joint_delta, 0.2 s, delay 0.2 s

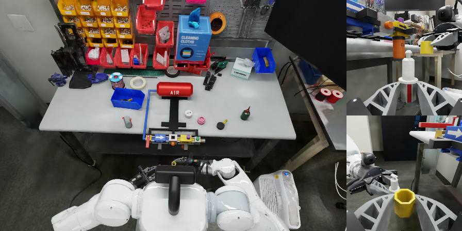R joints 74 44 -106 -116 22 2 52, 274 8 -26, 15 94 -29, 99 -15 0, 23. L joints 113 -38 -53 -87 -38 -59 -27, 266 91 -87, 59 -80 14, -81 -59 -1, 18. Camera -143 2 1061, 56 2 -83, 5 -100 1

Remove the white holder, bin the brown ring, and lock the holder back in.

R587528435486468577518478 L483392441580452507347482
